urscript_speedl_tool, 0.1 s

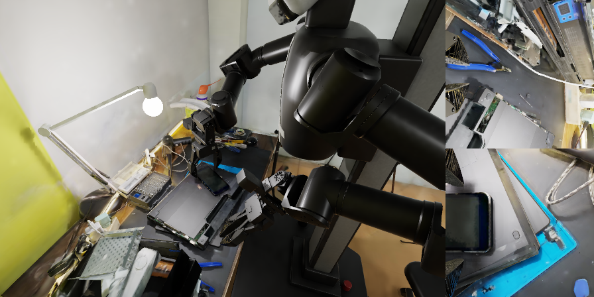R -70 667 699, 0 100 0, 82 0 58, 88. L 3 617 375, -71 69 -15, -8 14 99, 22. Camera 717, 0 61 79, 100 0 0

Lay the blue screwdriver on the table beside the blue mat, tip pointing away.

speedl(in_tool([-0.003, -0.004, -0.005, 0.02, -0.02, -0.01]), a=5) # right
rq_move(6) # right
speedl(in_tool([0.000, 0.000, 0.000, 0.00, 0.00, 0.00]), a=5) # left
rq_move(192) # left
